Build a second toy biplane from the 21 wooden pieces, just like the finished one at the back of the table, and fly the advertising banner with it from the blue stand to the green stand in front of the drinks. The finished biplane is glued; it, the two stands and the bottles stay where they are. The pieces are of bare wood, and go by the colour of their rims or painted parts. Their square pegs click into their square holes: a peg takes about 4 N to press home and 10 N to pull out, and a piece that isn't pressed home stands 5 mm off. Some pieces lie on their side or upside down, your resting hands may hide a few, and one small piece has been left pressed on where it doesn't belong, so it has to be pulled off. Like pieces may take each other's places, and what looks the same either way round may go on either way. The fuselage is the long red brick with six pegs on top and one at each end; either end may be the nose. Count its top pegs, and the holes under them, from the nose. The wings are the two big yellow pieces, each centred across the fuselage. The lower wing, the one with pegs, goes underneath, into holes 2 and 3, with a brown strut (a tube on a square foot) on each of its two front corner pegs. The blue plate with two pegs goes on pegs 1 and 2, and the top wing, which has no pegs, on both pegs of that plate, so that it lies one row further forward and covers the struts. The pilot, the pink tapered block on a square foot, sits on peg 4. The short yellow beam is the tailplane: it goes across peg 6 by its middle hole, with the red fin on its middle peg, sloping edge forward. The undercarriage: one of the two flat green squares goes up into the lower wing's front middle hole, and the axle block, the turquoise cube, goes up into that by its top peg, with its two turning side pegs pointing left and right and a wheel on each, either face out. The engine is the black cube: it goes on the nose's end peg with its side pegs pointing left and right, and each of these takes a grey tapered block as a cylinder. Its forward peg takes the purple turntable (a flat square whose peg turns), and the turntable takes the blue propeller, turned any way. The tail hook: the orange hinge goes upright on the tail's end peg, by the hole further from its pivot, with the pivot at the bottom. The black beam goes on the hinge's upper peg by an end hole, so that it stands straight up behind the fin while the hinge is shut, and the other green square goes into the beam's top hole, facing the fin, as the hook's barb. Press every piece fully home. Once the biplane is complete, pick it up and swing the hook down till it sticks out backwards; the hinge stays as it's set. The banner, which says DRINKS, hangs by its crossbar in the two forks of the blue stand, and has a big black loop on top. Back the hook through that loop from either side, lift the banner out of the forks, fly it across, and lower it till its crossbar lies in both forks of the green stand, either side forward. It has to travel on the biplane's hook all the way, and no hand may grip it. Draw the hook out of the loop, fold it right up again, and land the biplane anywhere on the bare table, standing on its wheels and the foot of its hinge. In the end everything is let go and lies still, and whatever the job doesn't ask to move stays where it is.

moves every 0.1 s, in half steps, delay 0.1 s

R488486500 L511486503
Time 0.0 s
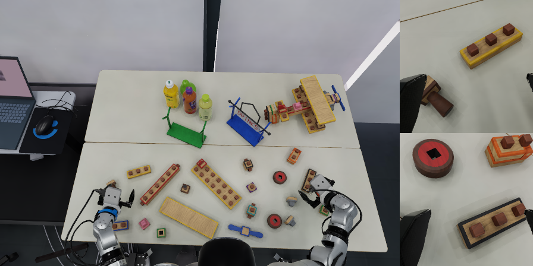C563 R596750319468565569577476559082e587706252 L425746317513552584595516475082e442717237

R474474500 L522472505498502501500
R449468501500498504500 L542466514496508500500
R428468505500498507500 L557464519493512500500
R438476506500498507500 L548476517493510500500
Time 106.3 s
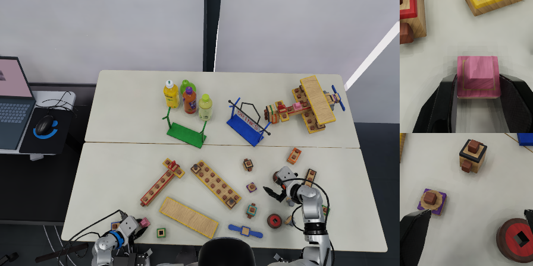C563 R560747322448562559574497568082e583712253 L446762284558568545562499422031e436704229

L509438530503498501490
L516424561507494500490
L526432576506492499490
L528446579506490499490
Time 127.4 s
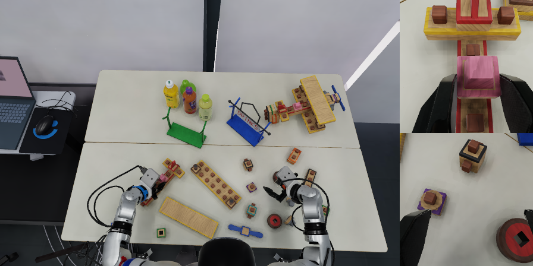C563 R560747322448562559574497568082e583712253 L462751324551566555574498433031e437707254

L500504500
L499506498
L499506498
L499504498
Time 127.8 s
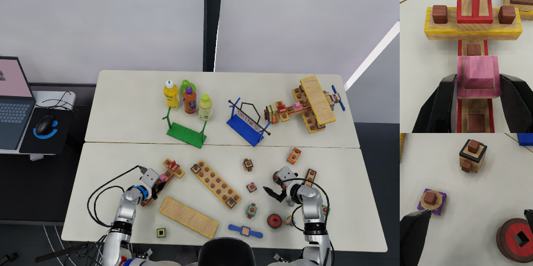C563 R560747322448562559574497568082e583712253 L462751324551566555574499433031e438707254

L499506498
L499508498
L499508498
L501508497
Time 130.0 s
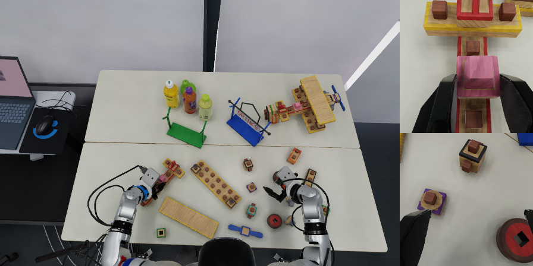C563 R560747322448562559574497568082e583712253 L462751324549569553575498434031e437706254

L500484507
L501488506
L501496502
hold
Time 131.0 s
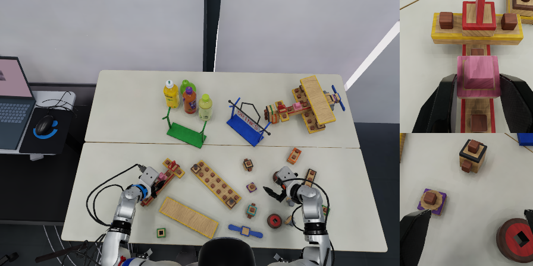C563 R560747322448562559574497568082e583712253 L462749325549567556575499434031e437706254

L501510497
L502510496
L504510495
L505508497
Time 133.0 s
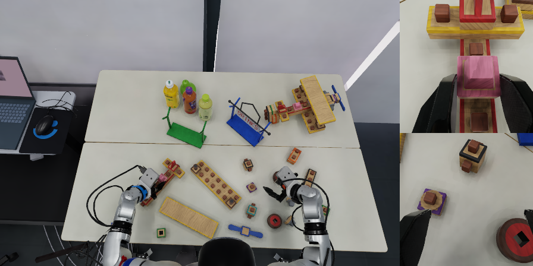C563 R560747322448562559574497568082e583712253 L462752325551566555574499433031e438707254

L499504498
L499506498
L501506497
L498508497
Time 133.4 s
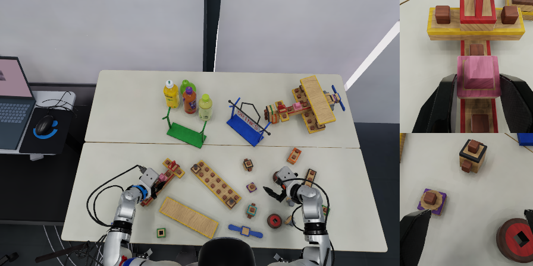C563 R560747322448562559574497568082e583712253 L462751325551566555574499433031e438707254

L500508496
L498508497
L500508496
L500508496
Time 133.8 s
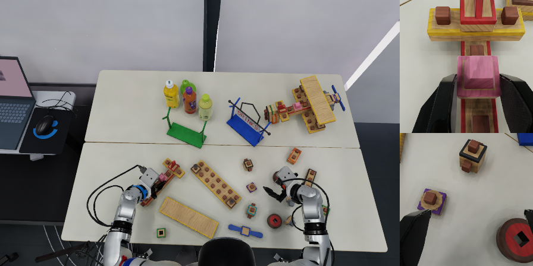C563 R560747322448562559574497568082e583712253 L462751325551566555574499432031e438707254

L500508496
L500508496
L500506496
L500506496
L500500496
L500494496
L498492497
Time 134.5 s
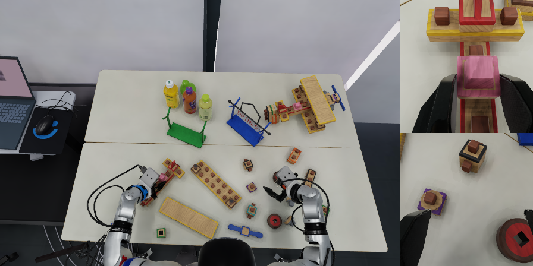C563 R560747322448562559574497568082e583712253 L462751325551566555574499432031e438707254

L496490498
L496490498
L495490496
L497492499
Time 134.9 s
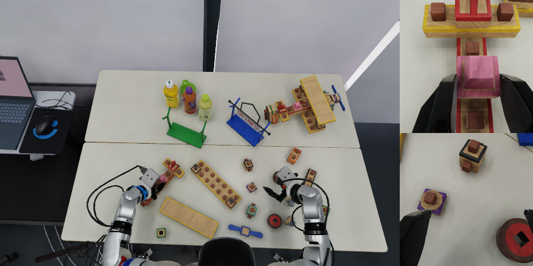C563 R560747322448562559574497568082e583712253 L462751324551567553573498432031e437707254

L497494502
L498494504
L498496504
L498496504
L498496504
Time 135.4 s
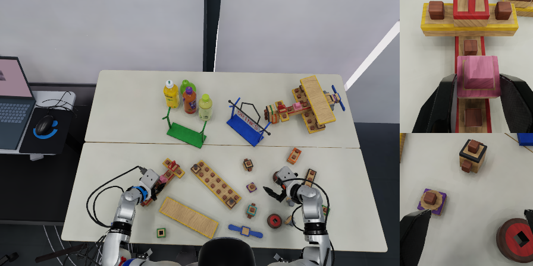C563 R560747322448562559574497568082e583712253 L462751323551567553573498432031e437707253

L499496503
L498496501
L498496501
L498496501
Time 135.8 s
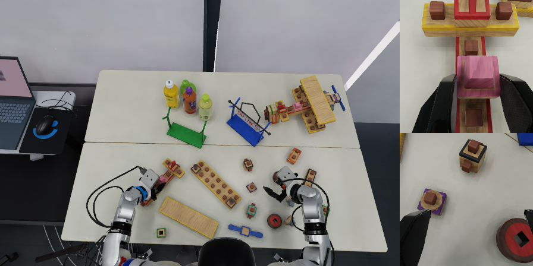C563 R560747322448562559574497568082e583712253 L462751323551567554573498432031e437707253

L499496503
L498496501
hold
L499496503
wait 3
L501496502
L501492502
L499492503
L499494506501498502490
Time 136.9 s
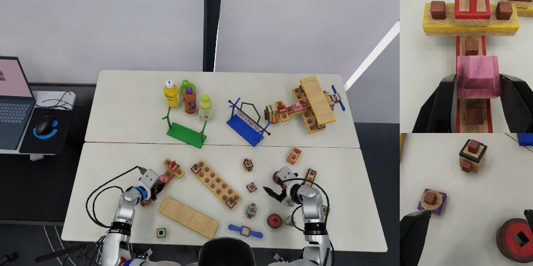C563 R560747322448562559574497568082e583712253 L462751323551567554574498432031e437707253

L499496506
L500500504
hold
hold
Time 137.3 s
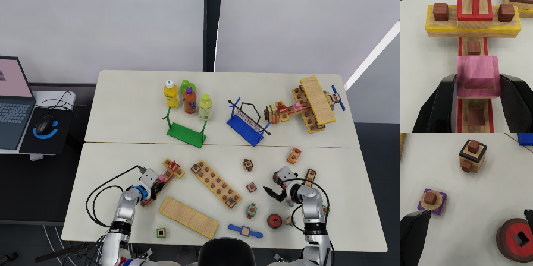C563 R560747322448562559574497568082e583712253 L462751324550567554574498433031e437706254

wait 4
L500504500
L500506500
L500506500
L500504500
L500504500
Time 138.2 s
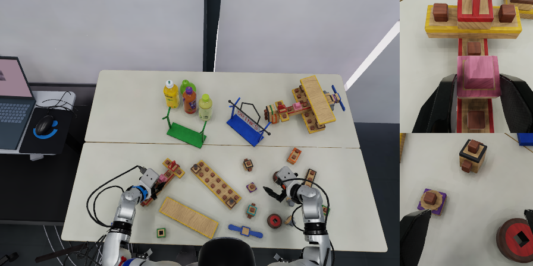C563 R560747322448562559574497568082e583712253 L462751324551567554574498433031e437707254

hold
L499504498
L497504499
L499504498
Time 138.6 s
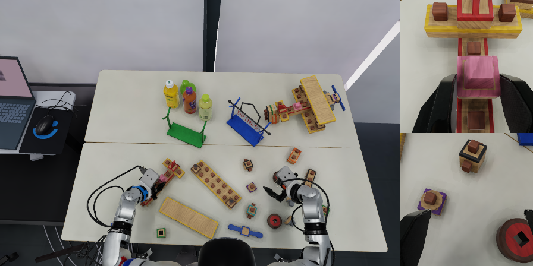C563 R560747322448562559574497568082e583712253 L462752324551567554574498433031e437707254

L499506498
L499506498
L499508498
L501506497
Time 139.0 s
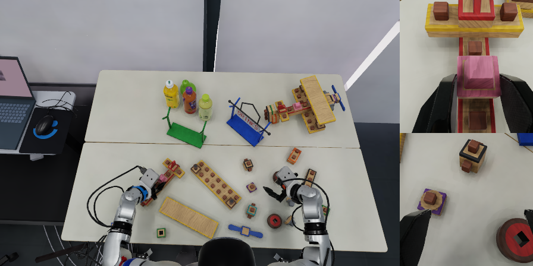C563 R560747322448562559574497568082e583712253 L462752324550567555574499433031e438707254

L501504497
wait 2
L500508496
L498516497497502499490
L497520495496500500490
L496522493494500501490
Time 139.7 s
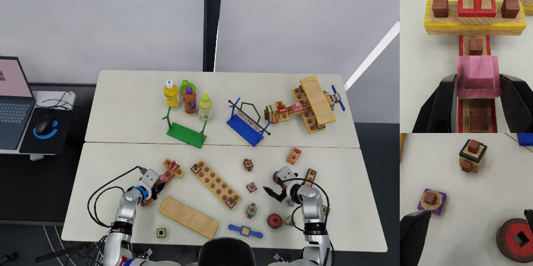C563 R560747322448562559574497568082e583712253 L462753324551567555574499433031e438708254

L495524489492498503490
L496528486489498502490
L494526487491498501490
L496526486491498501490
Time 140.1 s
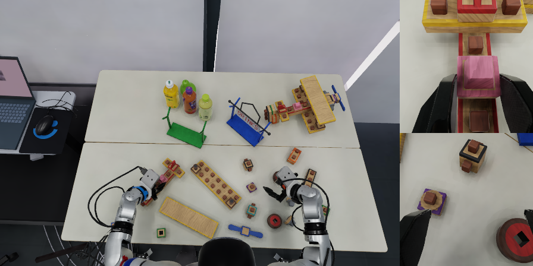C563 R560747322448562559574497568082e583712253 L462754324551567554574499433031e438708254

L494524487492498503490
L497524488492498503490
L496524486492498503490
L497522488491498501490
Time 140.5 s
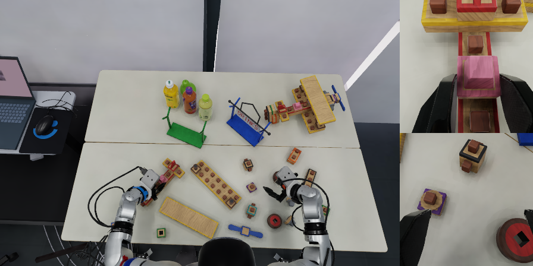C563 R560747322448562559574497568082e583712253 L462754324551567554574499432031e438708254

L496524486491498501490
L496524486491498501490
L497522488491498501490
L496524486491498501490
L497514492496498500490
L499504498498500501490
L499504498498500501519
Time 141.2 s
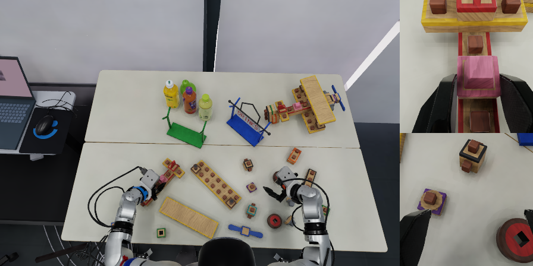C563 R560747322448562559574497568082e583712253 L462754324551567554573499432031e438709254

L498506497498500501519
L499504498497498499514
hold
hold
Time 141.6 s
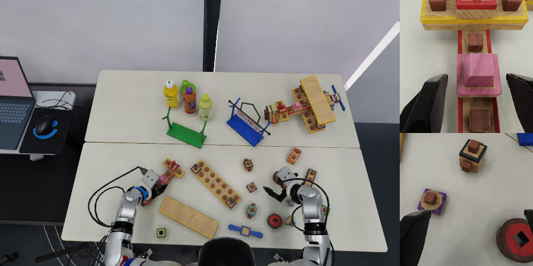C563 R560747322448562559574497568082e583712253 L462755324551567554573499432048e438709254

hold
hold
L497492495
L492484491
L485468483503500501500
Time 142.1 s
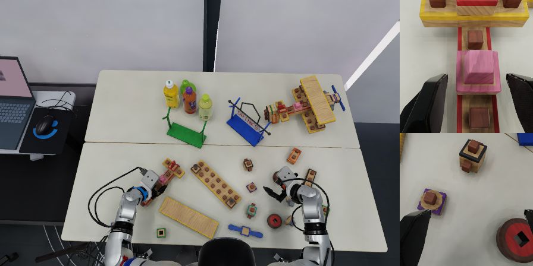C563 R560747322448562559574497568082e583712253 L461755323550568553574498432048e438708254

L480458479507500503500
L469454465505506511500
L460452459503510517500
L468460468504510514500
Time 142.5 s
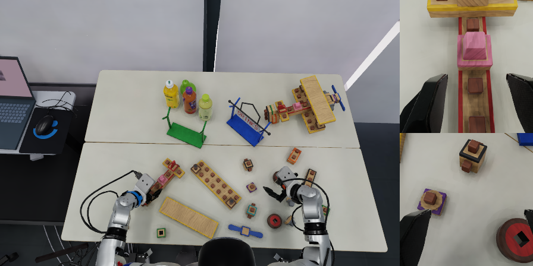C563 R560747322448562559574497568082e583712253 L456750318547571553573503432048e435703248

L470466467502512515505
L462472458498516520505
L460476459496514521500
L460476461498518523500
